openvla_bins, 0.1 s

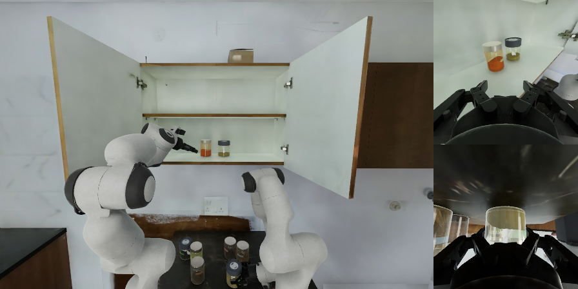R 96 742 995, -85 36 38, -34 18 -92, 81. L -155 36 1084, 59 34 73, 73 16 -67, 85. Camera 919, 0 -99 -14

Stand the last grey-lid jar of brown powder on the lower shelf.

127 97 130 126 125 128 153 135 139 115 130 143 131 255
